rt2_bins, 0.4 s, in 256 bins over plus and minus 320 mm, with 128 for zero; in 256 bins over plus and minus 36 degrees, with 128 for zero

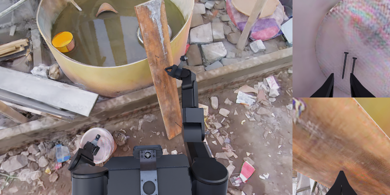R 653 -132 576, 58 66 -48, 8 -63 -77, 0. L 280 408 107, 20 10 -97, -46 -87 -19, 23. Camera -8 3 1603, 42 0 -91, -3 -100 -1

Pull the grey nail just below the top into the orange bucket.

0 128 128 128 128 128 128 255 128 128 128 128 128 128 195
